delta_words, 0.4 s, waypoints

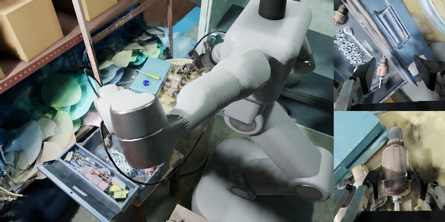R 80 905 1064, -54 74 39, 81 34 48, 44. L -124 837 649, 15 93 35, 89 -28 37, 57. Camera 1109, 0 75 66, 100 0 0

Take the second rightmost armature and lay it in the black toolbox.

R right 2 up 35 away 19 tipaway 2 tipleft 1 close 44 L right 7 up 20 away 55 ccw 5 tipright 4 open 1
